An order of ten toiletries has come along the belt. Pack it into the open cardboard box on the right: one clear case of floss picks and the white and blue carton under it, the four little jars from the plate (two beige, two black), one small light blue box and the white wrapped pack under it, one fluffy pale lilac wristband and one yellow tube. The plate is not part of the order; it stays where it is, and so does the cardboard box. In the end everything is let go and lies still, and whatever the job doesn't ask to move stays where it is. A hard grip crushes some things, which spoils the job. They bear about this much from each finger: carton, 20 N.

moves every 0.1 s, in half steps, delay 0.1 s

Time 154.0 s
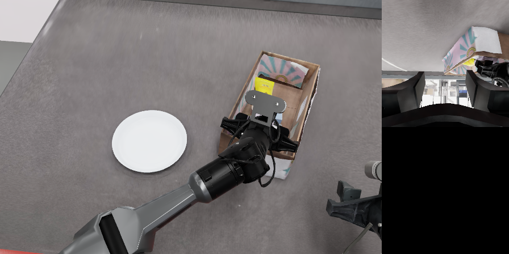C554 R571633313509561579401501510064 L539655364533557575408499540064

L502492500
L500496498
L500496498
hold
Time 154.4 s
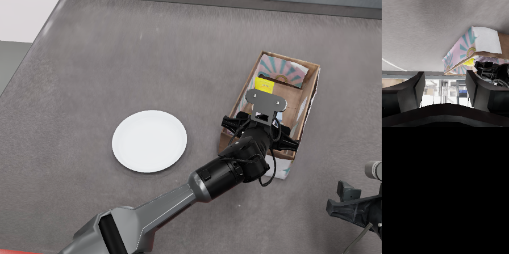C554 R571633313509561579401501510064 L540653364534556575409500541064

hold
hold
hold
hold
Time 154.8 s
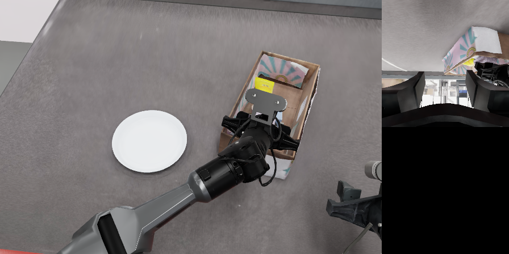C554 R571633313509561579401501510064 L540653364534556575409501541064

hold
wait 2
L498488500
L498476500504500498500
L496464498
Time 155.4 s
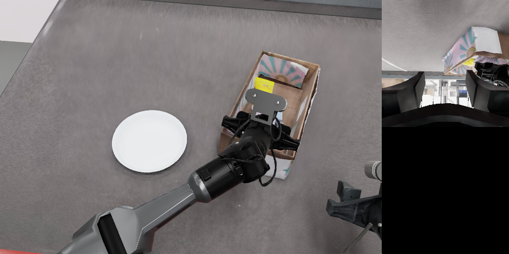C554 R571633313509561579401501510064 L540652364534555576409501541064

L493460495502500498500
L487450491
L483450488
L478452482496500502500
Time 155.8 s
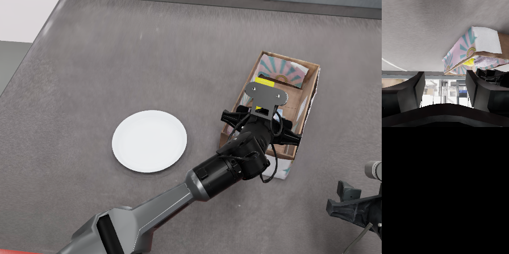C554 R571633313509561579401501510064 L539646363535553577409501541064

L476456478
L469458471494500505500
L464464466494502505500
L456466460
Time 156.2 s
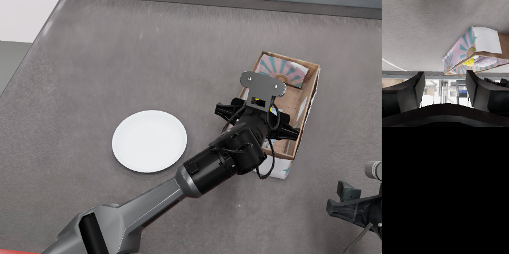C554 R571633313509561579401501510064 L534637360534556576409500541064

L454468461
L469480473
L473490477
L474500479
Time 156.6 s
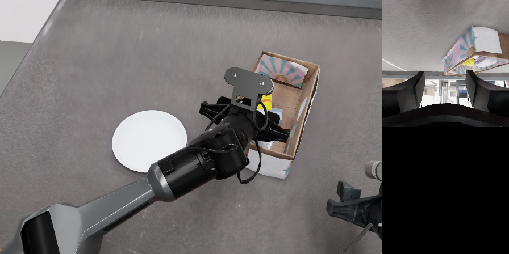C554 R571633313509561579401501510064 L527629353535555576409501541064

L474506479
L478506482
L487512491
L491516493
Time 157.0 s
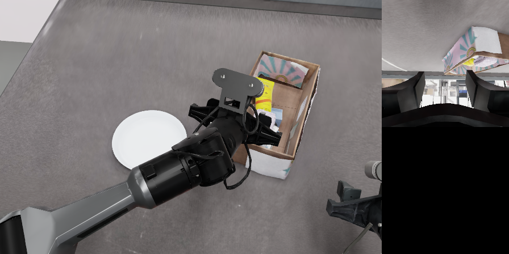C554 R571633313509561579401501510064 L522626349535555576409502541064

L491520493497498506500
L491522493497498506500
L489522493497498506500
L487522493497498506500
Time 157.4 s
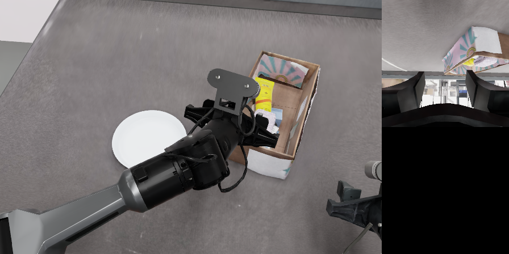C554 R571633313509561579401501510064 L520624347536554576409502542064

L487524493497498506500
L494524497499498506500
L500526500499500506500
L502528504499500506500
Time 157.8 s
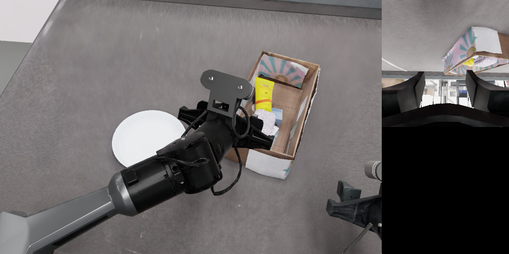C554 R571633313509561579401501510064 L518623346536554576409502541064

L505530506497500506500
L503530506497498506500
L503530506497498508500
L503528506497498506500
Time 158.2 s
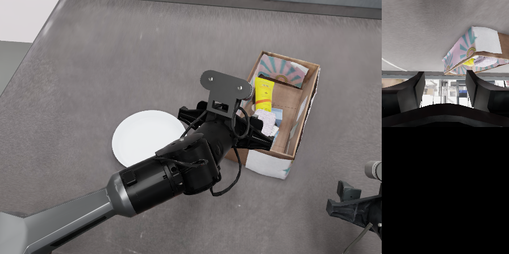C554 R571633313509561579401501510064 L518623346536554576409502542064

L501522506499498506500
L498512504
L496504502
hold
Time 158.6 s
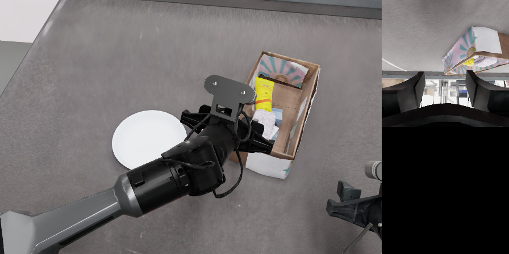C554 R571633313509561579401501510064 L519627346534556575409500541064

hold
hold
hold
hold
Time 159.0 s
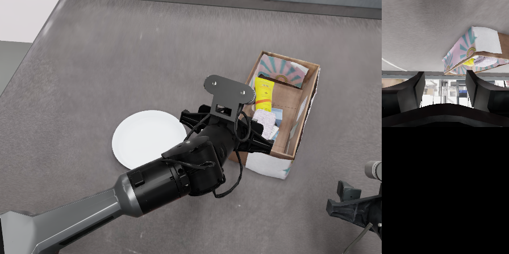C554 R571633313509561579401501510064 L518627346534556576409500541064

hold
hold
hold
hold
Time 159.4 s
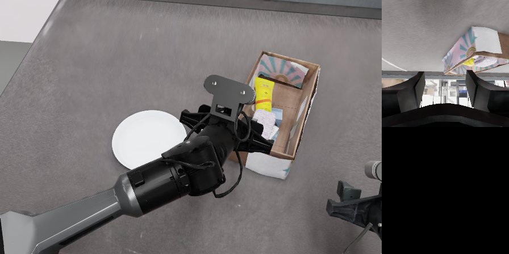C554 R571633313509561579401501510064 L518627346534556576409500541064

hold
hold
hold
hold
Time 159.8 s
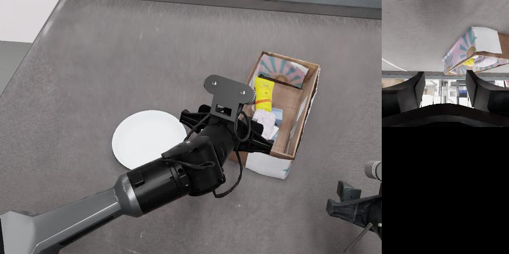C554 R571633313509561579401501510064 L518627346534556576409500541064

done
